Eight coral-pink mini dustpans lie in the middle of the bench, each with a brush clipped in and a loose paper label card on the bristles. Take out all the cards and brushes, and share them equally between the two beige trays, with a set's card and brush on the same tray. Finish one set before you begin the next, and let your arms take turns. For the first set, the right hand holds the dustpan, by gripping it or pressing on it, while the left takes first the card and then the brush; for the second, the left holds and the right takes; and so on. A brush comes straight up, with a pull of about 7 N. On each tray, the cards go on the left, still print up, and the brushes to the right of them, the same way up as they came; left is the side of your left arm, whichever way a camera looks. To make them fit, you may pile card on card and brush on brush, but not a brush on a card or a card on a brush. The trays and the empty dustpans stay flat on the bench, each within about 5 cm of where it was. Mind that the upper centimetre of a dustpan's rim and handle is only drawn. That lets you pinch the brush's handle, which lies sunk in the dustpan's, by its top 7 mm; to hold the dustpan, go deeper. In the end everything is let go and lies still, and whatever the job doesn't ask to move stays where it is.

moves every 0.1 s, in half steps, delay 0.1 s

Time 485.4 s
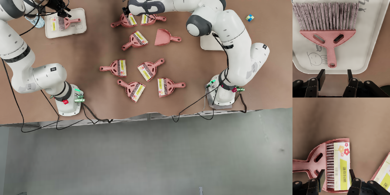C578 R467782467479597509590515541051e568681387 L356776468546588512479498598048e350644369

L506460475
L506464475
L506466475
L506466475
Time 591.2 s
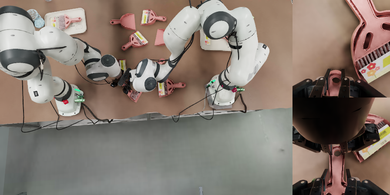C578 R460788334453585525548501588038e568660367 L449794341500600500548500588024e392631326

R496508499
R497506497
R499504498
hold
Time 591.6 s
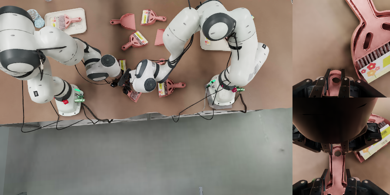C578 R460789334453584526548500588038e568660366 L449794341500600500548500588024e392631326

hold
hold
hold
hold
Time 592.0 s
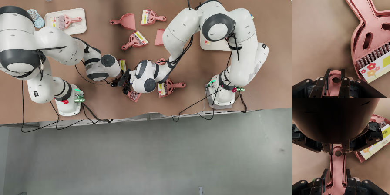C578 R460789334453584526548500588038e567660366 L449794341500600500548500588024e392631326

hold
hold
R500498500500498502462
R500498500500498502462
R502498500500500502466
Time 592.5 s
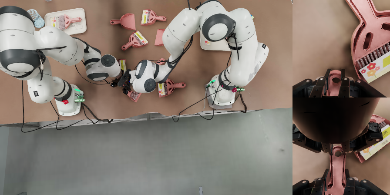C578 R460789334453584526548500588028e567660366 L449794341500600500548500588024e392631326

R502500500500500500476
R502498499498500500483
R502498499498500500483
R502484499498500500483
R502472499
R502456499
R502442499
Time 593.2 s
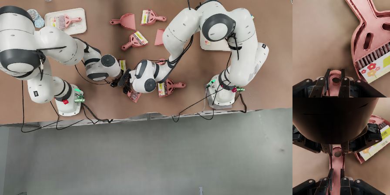C578 R459788334452584526548500588017e568660366 L449794341500600500548501588024e392631326

R515430491
R526424486
R553428478500496498490
R580438477500496494490
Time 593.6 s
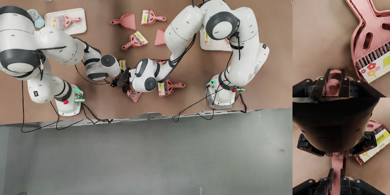C578 R460781333451584526549502587017e572655365 L449794341500600500548500588024e392631326

R589450506496494483490
R590454537492492473490
R580456566491490469490
R576460581491488471490 L500500500500500500520
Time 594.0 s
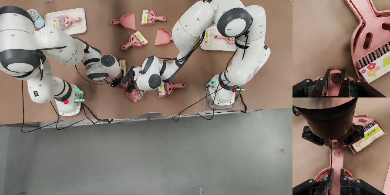C578 R469776333458588522547500588017e578648365 L449794341500600500548500588024e392631326

R574466581490488475490 L500500500500500500520
R574470573489488477490 L500500500500500500520
R576474567489488479490 L500496500500500500511
R577474563490488481490 L500490500
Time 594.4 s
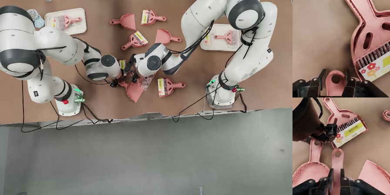C578 R479772347469594516544499590017e589643369 L449794341500600500548500588043e392631326

R577476563492488482490 L500486500
R577478563493488486490 L502458499
R578480565495488486490 L505432495500504500500
R576482565497488489490 L508410494
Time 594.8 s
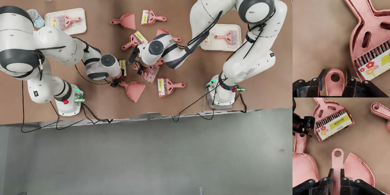C578 R488769357476597510541500591017e598640372 L449793341500600500548500588043e390630325

R578484565498488491490 L529412485500516498508
R579486563498488491490 L548424475501528496508
R577488563498490493490 L562442466501536496505
R575490562499490496490 L573466459501542496500
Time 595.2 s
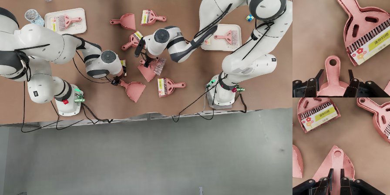C578 R499768368481598508537500593017e608637374 L455781340502600500554499584051e381628323

R573490562499490496490 L581484459503544497500
R573492560500490498490 L585498458502546499500
R572492558500490500490 L589508459502546499500
R573494554500490500490 L592514462502548500500
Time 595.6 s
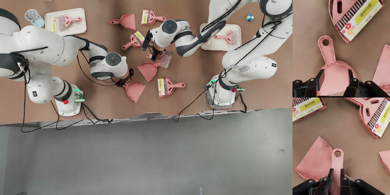C578 R511768378483598507534499594017e618636375 L467777335507600501569494572051e382628321

R572494551500490502490 L594516464504548499500
R572494549499488504490 L596516465504548499500
R571492547498488508490 L596516463506548500500
R570490543496488509490 L598514463507548498500
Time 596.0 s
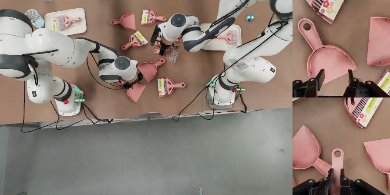C578 R523769388485599508532497595017e628635375 L480777330510599501583491555051e391630322

R570490541495488511490 L598514463507548498500
R569488538495488511490 L598514463507548498500
R569488536495488511490 L600514464507548498500
R572486535497486512490 L596514465506546500500
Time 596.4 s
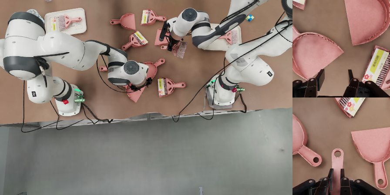C578 R537770396483598507529498596017e643638376 L496777325514599501593486533051e400634322

R574486533497486512490 L591516466508544500500
R576486534499488512490 L587516468508542500500
R578486532499488512490 L562514477506532501500
R580486533499488510490 L537514485503520503500
